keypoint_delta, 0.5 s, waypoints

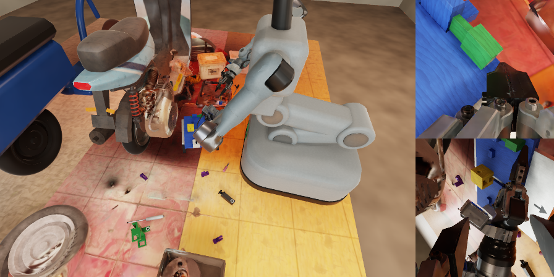R 71 848 1117, -59 59 -55, 63 76 14, 51. L -22 1004 1067, -41 59 69, 60 -39 69, 0. Camera 1126, 0 76 65, 100 0 0

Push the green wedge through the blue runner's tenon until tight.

R500500500497496500502503501 L490499498498502498498502498
